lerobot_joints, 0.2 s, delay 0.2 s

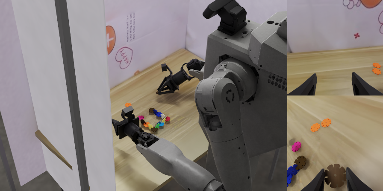R joints 8 -22 8 106 -16 -44 35, 515 -142 57, 50 65 -57, 60 -74 -31, 31. L joints -30 10 2 -123 7 10 10, 463 215 158, 97 -23 -12, -23 -97 -2, 50. Camera -574 1246 1542, 50 -57 -65, -76 -65 0
{"right_j1.pos": 7.6, "right_j2.pos": -22.2, "right_j3.pos": 7.6, "right_j4.pos": 105.6, "right_j5.pos": -16.0, "right_j6.pos": -44.3, "right_j7.pos": 35.1, "right_grip.pos": 34, "left_j1.pos": -30.1, "left_j2.pos": 9.8, "left_j3.pos": 2.2, "left_j4.pos": -123.4, "left_j5.pos": 7.0, "left_j6.pos": 9.8, "left_j7.pos": 10.0, "left_grip.pos": 55}

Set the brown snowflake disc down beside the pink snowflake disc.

{"right_j1.pos": 6.2, "right_j2.pos": -20.9, "right_j3.pos": 6.5, "right_j4.pos": 104.8, "right_j5.pos": -28.1, "right_j6.pos": -45.5, "right_j7.pos": 41.0, "right_grip.pos": 30, "left_j1.pos": -27.1, "left_j2.pos": 14.9, "left_j3.pos": 0.9, "left_j4.pos": -118.0, "left_j5.pos": 9.3, "left_j6.pos": -4.5, "left_j7.pos": 19.9, "left_grip.pos": 57}
